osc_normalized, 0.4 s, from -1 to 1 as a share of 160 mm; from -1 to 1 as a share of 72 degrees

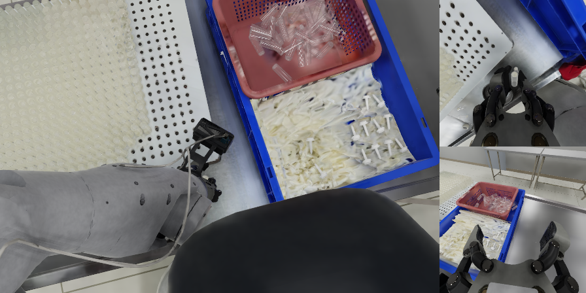R 354 -446 251, 90 36 -25, 37 -93 1, 121. L 277 40 102, 22 -21 -95, -67 -74 1, 13. Camera 189 28 936, 17 -4 -98, -21 -98 0

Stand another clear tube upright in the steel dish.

[0.000, 0.000, 0.000, 0.000, 0.000, 0.000, -1.00, -0.019, 0.254, 0.065, -0.298, -0.199, -0.358, 1.00]
